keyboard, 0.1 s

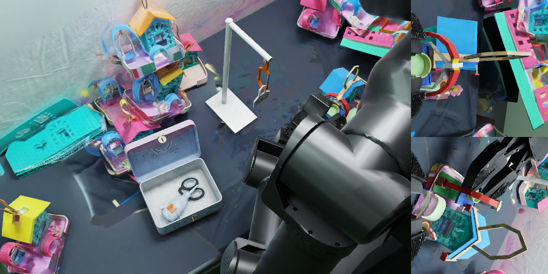R 460 987 559, -72 47 51, 43 -28 86, 30. L 324 1004 601, 63 42 65, 72 0 -70, 27. Camera 1084, 0 89 46, 100 0 0

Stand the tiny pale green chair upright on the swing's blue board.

R> x1 L> e1 z13
